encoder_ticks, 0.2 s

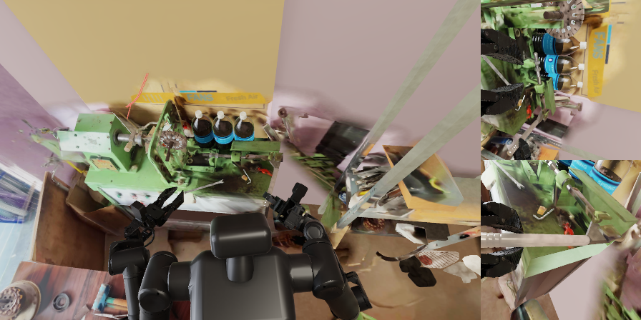R joints 19 -24 3 -133 -92 34 -52, 393 -146 194, 66 27 -70, -30 -76 -57, 24. L joints 31 15 32 -142 28 36 -45, 386 238 336, 78 -59 -21, -57 -81 15, 32. Camera -102 -10 1449, 48 -1 -87, -7 -100 -2
2265,1778,2079,538,1006,2433,1457,24,2399,2216,2408,438,2370,2461,1539,32

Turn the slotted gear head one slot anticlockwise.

2264,1790,2089,536,1012,2431,1444,42,2383,2223,2444,503,2522,2528,1498,32
